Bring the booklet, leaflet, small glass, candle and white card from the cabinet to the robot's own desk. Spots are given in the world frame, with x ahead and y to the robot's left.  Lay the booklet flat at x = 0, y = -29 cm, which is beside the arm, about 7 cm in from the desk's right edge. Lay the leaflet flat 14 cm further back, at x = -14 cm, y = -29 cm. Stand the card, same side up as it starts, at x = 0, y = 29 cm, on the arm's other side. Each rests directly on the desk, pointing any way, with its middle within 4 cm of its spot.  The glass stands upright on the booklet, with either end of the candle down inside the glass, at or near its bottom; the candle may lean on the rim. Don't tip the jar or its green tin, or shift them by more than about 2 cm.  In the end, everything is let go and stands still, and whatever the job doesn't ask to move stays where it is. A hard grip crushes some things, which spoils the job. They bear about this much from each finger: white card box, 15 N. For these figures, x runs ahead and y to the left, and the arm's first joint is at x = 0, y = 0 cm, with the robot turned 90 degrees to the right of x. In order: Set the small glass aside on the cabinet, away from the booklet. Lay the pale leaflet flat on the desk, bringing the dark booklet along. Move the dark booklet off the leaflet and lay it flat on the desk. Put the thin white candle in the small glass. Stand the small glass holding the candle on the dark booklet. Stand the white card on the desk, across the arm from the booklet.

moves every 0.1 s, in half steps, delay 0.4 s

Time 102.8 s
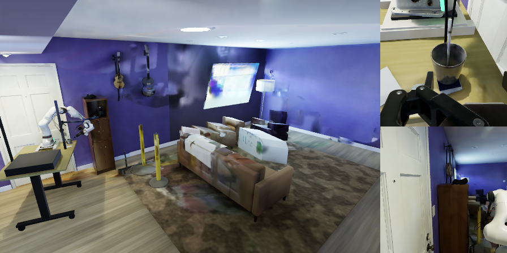C519 R020800999413544477474500596089e000685999

hold
hold
hold
hold
hold
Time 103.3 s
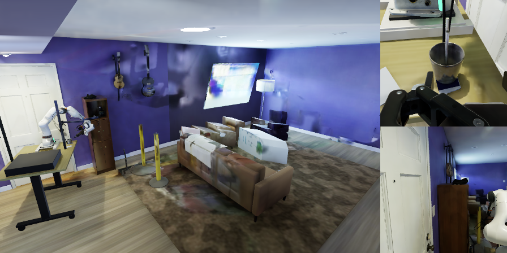C519 R020800999413544477475500597089e001685999

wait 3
R512484521501508502467
R524470544501516502466
R537456567501524502470
R536466555500520500481
R540466557501520502491
R539468563500522503500
R544464572500526503500
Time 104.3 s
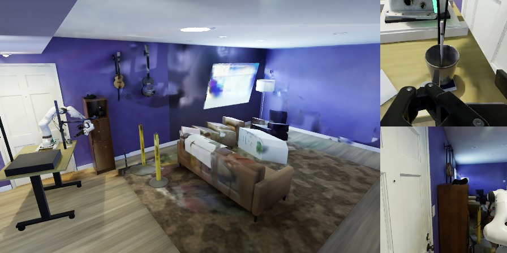C519 R021798999412543481479500598069e001686999

R536476555500520503500
R538476557500522503500
R539472563501524504500
R545466574501528504500
R536476555500520503500
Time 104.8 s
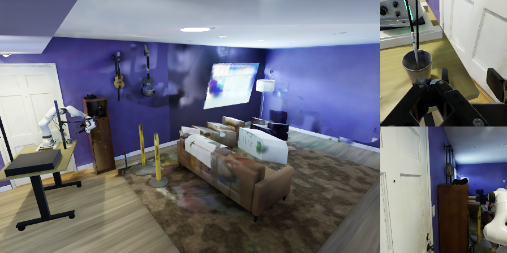C519 R027789999410544494493499600055e002686999

R540474557500520503500
R539472563501522504500
R545466574501528504500
R536476555500520503500
R538474557500520503500
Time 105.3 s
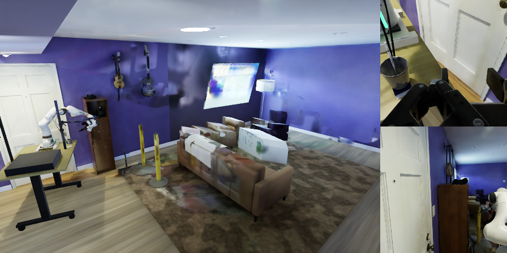C519 R033783999410543508508499600055e003688998

R539472563501522504500
R545466574501528504500
R535476553501520504500
R536476555500520503500
R539474563500524503500
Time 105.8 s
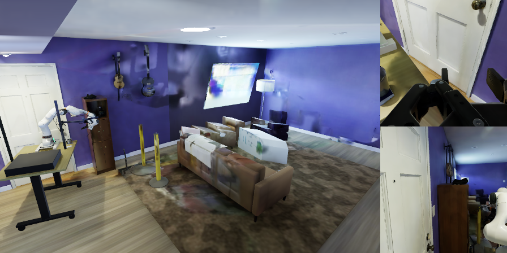C519 R039776999412542521523499597055e004689997

R546468575500528503500
R537480560501522502500
R540480560500522500500
R542478566500524500500
R549472576500530500500
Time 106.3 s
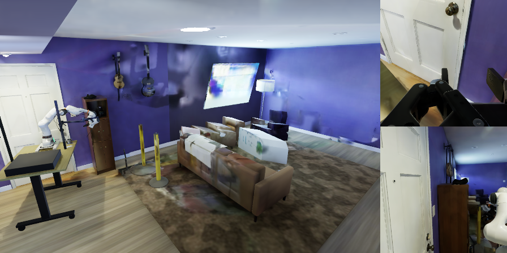C519 R045768999415540535537499593055e005690997

R539482558500522500500
R538478561498522501500
R542474566498526501500
R547468577498530501500
R534478559499522498500
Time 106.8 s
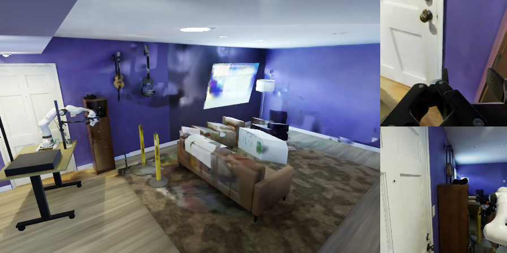C519 R052761999421539547551498586055e005690997

R532476563499522498500
R532474570497524500500
R536468582497526500500
R524478566497520500500
R516482572496518498500
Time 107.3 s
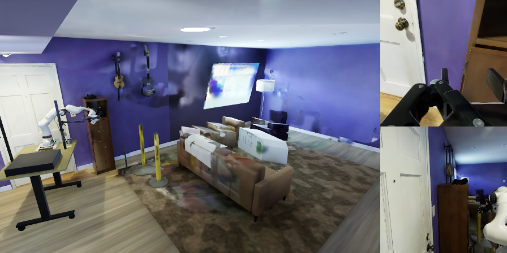C519 R059755999428537559563499578055e005690997

R513486581496518498500
R515486594496520498500
R510492574496514498500
R501498578496512498500
R497504583497510500500
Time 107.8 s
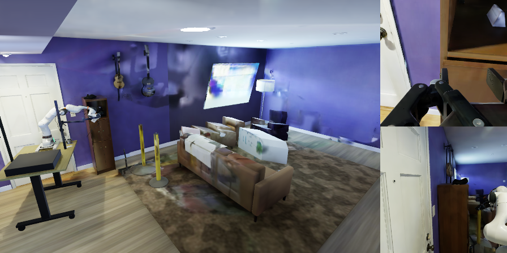C519 R064749999436536567572499569055e003689999

R494506595499510498500
R494510575499508498500
R489518579499506498500
R488524584
R485526594
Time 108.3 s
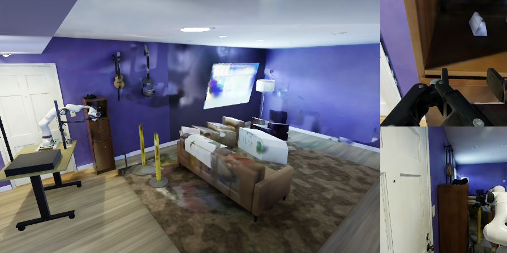C519 R064746999441537572577500564055e002689999

R491526577
R489528581
R487528585
R486528591
R489526579
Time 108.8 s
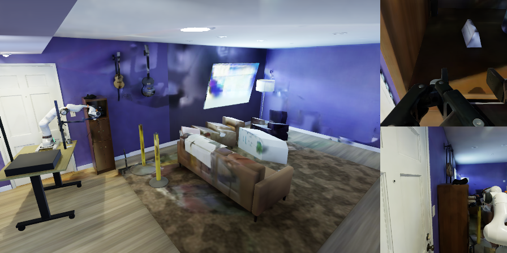C519 R060746999442536573578500562055e000690999

R490526573
R494524565
R495522559
R496522554
R497522548
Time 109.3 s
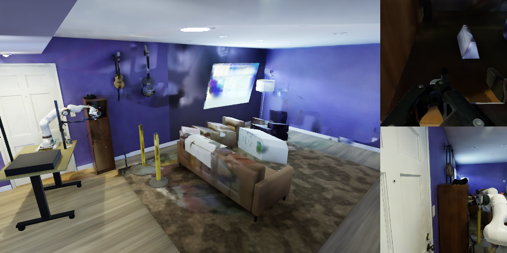C519 R056748999442537573578500562055e000695999

R498520543
R498520538
R498520538
R497520537
R497520537
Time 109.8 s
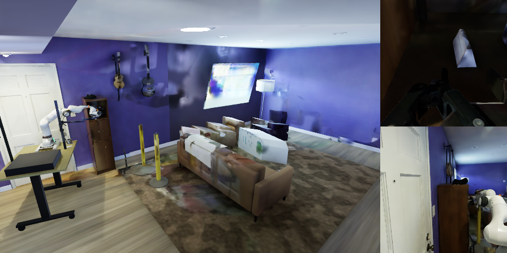C519 R054749999442537573578500562055e000699999

R497520531
R500518527
R501518522
R501518519
R501518519
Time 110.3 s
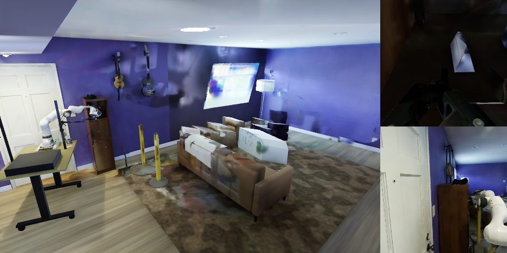C519 R053749999442536573579500562055e000702999

R501518519
R499516516
R500512510
R502508503
R504502499
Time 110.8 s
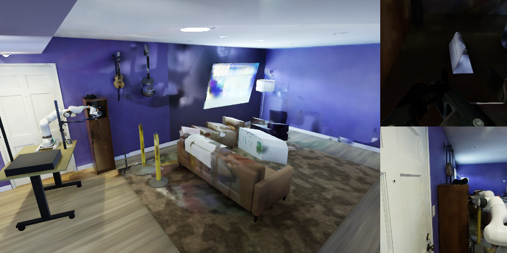C519 R053750999443537573579500562055e000703999

R505498497
R502498496
hold
R496500498
R496500498
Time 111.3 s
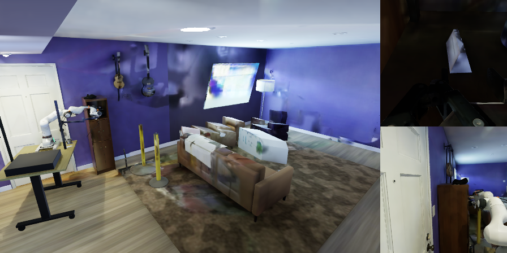C519 R053752999443537574579500561055e000705999

R496500498
R496500498
R496500498
R496500498
R496500498
R496500498
R498500497
R498500497
R498500497
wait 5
R481500521500498500500
R466504539
R461504545500496500500
R460508550
R470508548
R481510545500500497500
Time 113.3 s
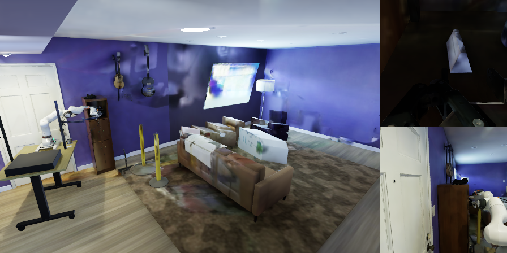C519 R052752999443537573579500562055e000705999

R490510541
R500508534
R505508528
R508510526
R509512523
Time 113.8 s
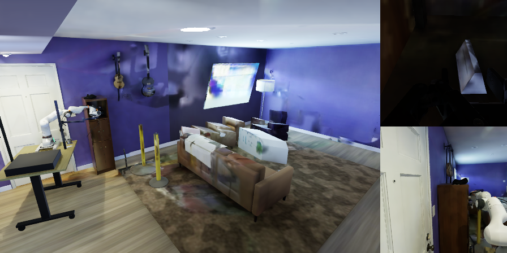C519 R043752999440537571576501565055e000706999

R509514523
R509518523
R511520522
R511522522
R511516519
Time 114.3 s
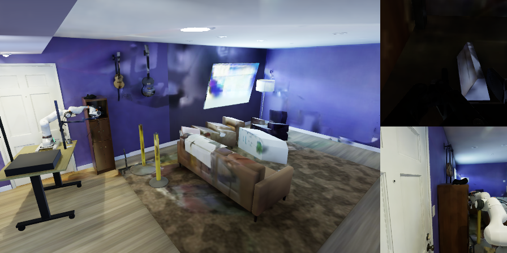C519 R042753999439537570576501565055e000707999

R511510519
R511506519
R511502519
R511502519
R511504519
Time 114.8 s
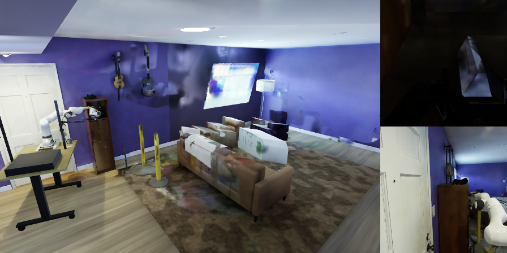C519 R042756999439538570576502565055e000708999

R509504516
R505506511
R503504505
R503502500
hold
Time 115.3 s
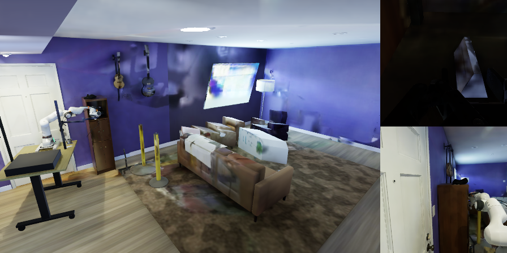C519 R042756999441537571577501564055e000709999

hold
hold
hold
hold
hold
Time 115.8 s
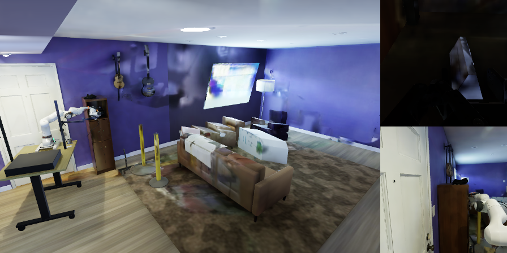C519 R043756999441537572577499563055e000711999

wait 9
R499500498498500501481
R499500498498500501481
R500500497498500501484
R500502497500500500495
hold
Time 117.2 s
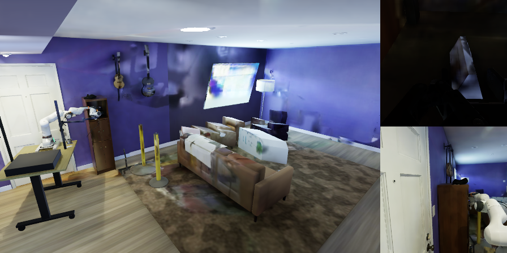C519 R043756999441538572577499564053e000711999

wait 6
R499478498
R499456498
R498456501
R496462501
R494474499
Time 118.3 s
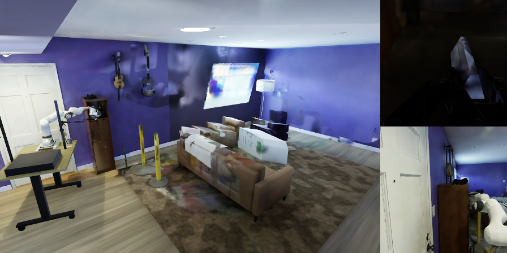C519 R043756999441538572577500563036e000711999

R493484500
R494488499
R496488501
R496488501
R498490501
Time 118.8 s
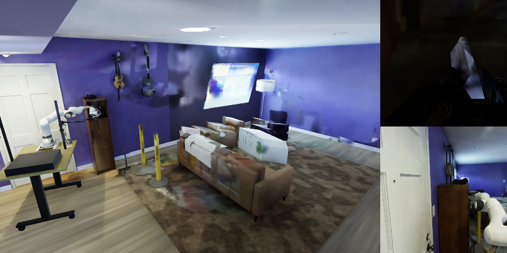C519 R044752999442538572577499563036e000709999

R498494501
hold
hold
hold
hold
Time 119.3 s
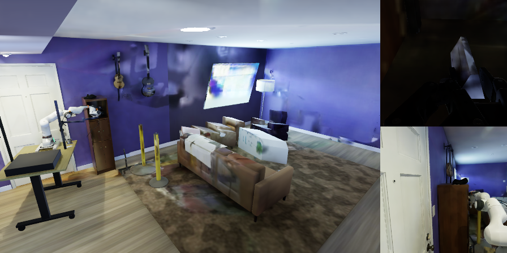C519 R043751999441538572577500564036e000708999

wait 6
R514500475
R528498449
R538494422501498502500
R533488425
R533486418
R530486418
R529488413
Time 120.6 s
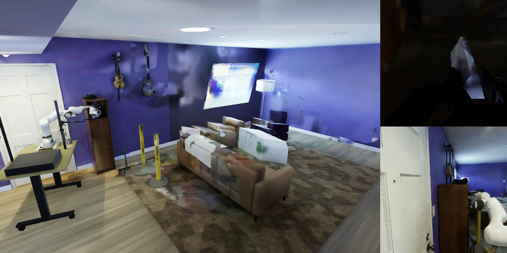C519 R045752999441539571577500563036e000708999

R521488429
R523488425503496498500
R522488421
R528490414
R523490428
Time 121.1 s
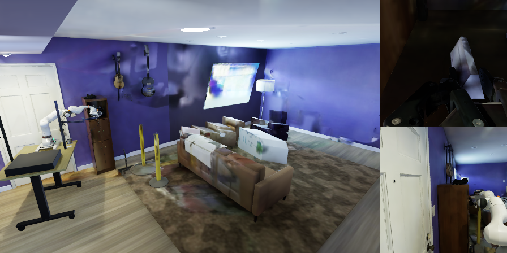C519 R053750999441538571577501564036e000703999

R523490425
R523490422
R528490414503496498500
R522490431503496498500
R521492426504494499500
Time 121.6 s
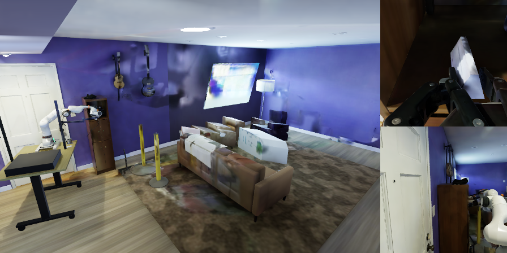C519 R059749999440538570577502564036e002699999

R519494423505494497500
R521494415505492497500
R514494434505494497500
R499496430505492497500
R484500426505488497500
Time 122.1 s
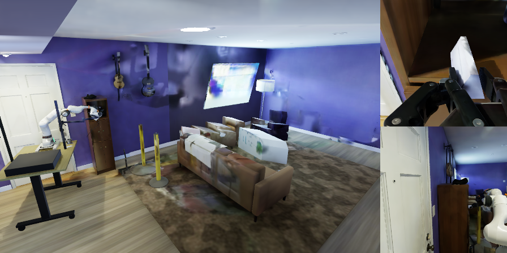C519 R065748999439538570576502565036e004698999

R479500439505488497500
R460504440505484497500
R441508441505480497500
R429512440505478497500
R416512444505478497500
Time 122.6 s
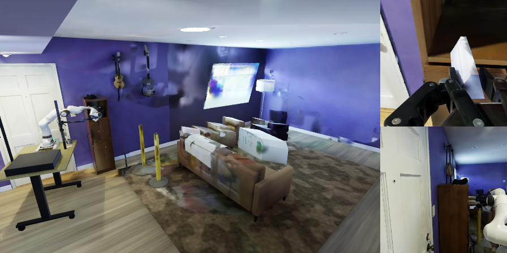C519 R068749999436538567573502568036e006696999

R410512446506476498500
R404514450506476498500
R422510462505480497500
R419510464505480497500
R414512465505478497500
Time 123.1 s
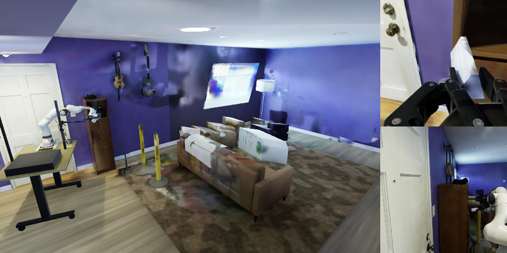C519 R058752999428538558564502577036e004691999

R406514461505476497500
R422512469507480495500
R419512469507478495500
R415512467507476495500
R407516462507474495500
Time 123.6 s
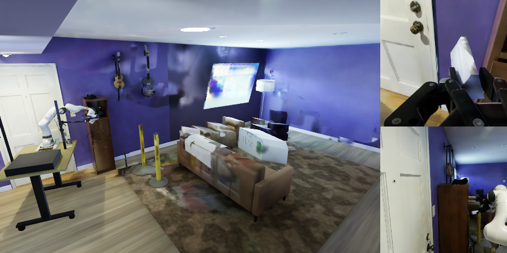C519 R045755999421537548553503585036e000685999

R423512471505480494500
R422512469505478494500
R418512467505476494500
R410514463507474495500
R423512471507478495500
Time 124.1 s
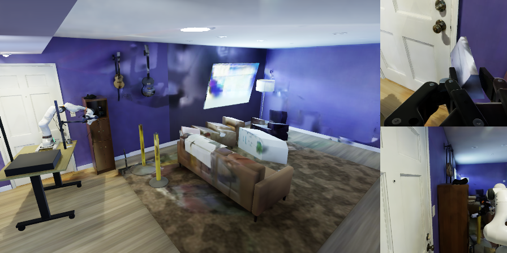C519 R031759999415537537540502591036e000679999

R422512469507476495500
R419514469507474495500
R413516463507472495500
R427512473507478495500
R424514473508476494500
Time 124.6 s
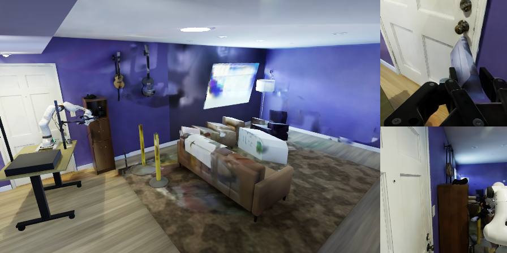C519 R017762999410537525528503596036e000674999

R423516471507476493500
R417522466507472493500
R431520475509478491500
R428522475509476491500
R426522471508474490500
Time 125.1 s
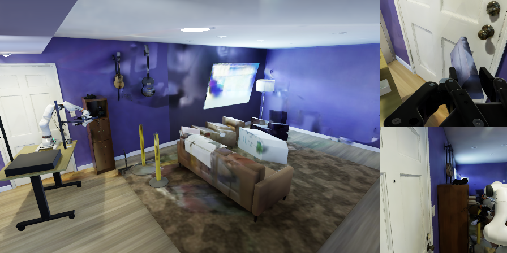C519 R004764999407535511513503599036e000671999

R420524466508472490500
R434520476508476490500
R432522472509476491500
R428522470510474490500
R421526465510472490500
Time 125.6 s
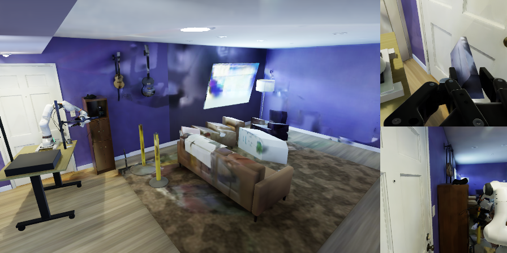C519 R000767999406534499500503600036e000667999

R436522475509476491500
R434522473509476491500
R430522471510474490500
R424526465511470492500
R437520473511476492500
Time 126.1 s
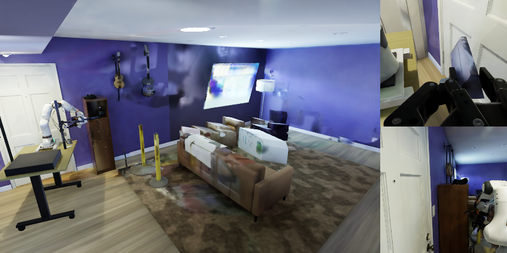C519 R000771999407534483483503599036e000664999

R436522472511474492500
R435522470511474492500
R427526466511470492500
R440522474511474492500
R437522473511474492500
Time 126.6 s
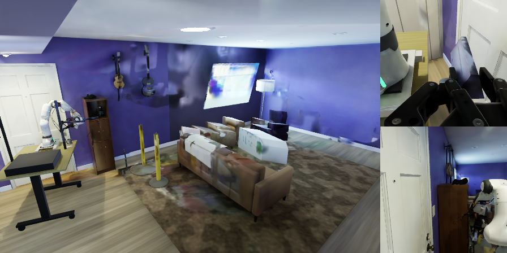C519 R000775999411534470469502595036e000661999

R435522470511472492500
R430526466511470492500
R443522474511474492500
R442522473513474494500
R439524472513474494500
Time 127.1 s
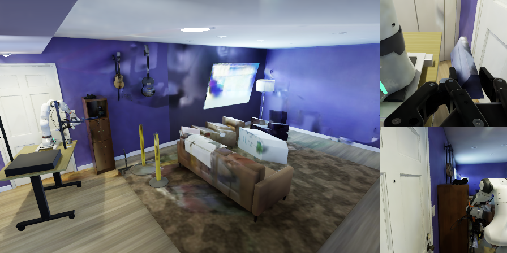C519 R000778999416534458456502590036e000659999

R431526468513472494500
R444522476513476494500
R439522477514476495500
R435522477512476496500
R426524474513474498500
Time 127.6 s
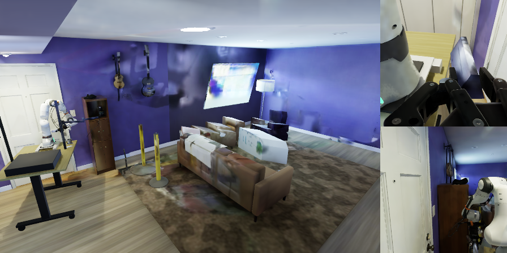C519 R000781999423534446444502583036e000657999

R437522483513480498500
R435524480513478498500
R433524478513478498500
R426526471513476498500
R437522481513480498500
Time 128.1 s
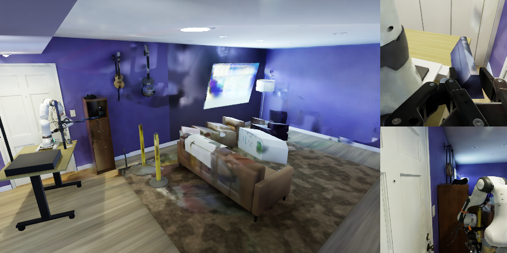C519 R000785999432534435432503573036e000656999

R437524476514478500500
R436526472514478500500
R430530466513476501500
R441526475513480501500
R440528471511480502500
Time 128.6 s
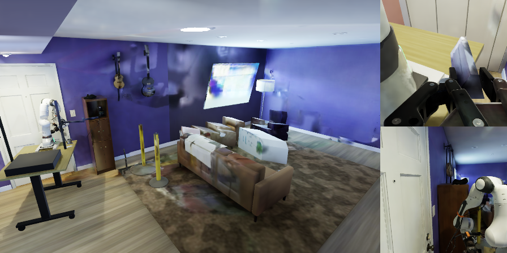C519 R000789999442535426422503563036e000656999

R437530466510480503500
R431532461510478503500
R436530469508480504500
R442528473508482504500
R449526480507486503500
